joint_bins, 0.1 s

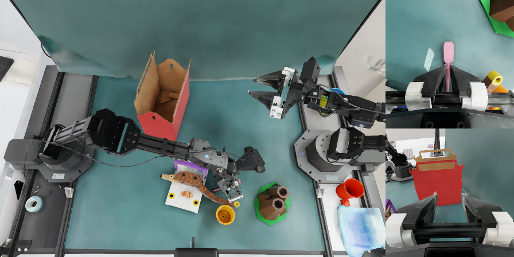R joints -23 -47 63 -9 -5 8, 123 -180 273, 37 91 -17, 93 -38 0, 42. L joints -9 47 -32 -3 62 -29, -108 -115 16, -9 -19 -98, -93 -35 15, 4. Camera -304 -1 906, 42 1 -91, 0 -100 -1

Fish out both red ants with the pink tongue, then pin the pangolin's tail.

128 128 128 128 128 128 164 128 126 127 128 131 128 0
